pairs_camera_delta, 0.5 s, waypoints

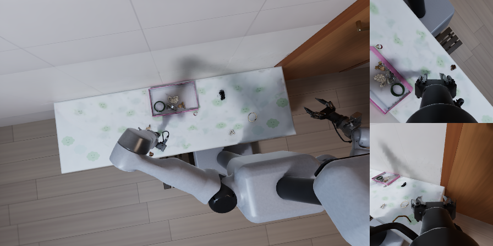R 710 -113 1067, -45 -60 66, 84 -54 8, 88. L -185 106 1213, -1 8 100, -52 85 -8, 48. Camera 1284, 0 -8 -100

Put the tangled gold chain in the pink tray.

L: position x=-43 y=+99 z=-6 rotation rx=+0.2 ry=+1.2 rz=+11.1 grip=-1
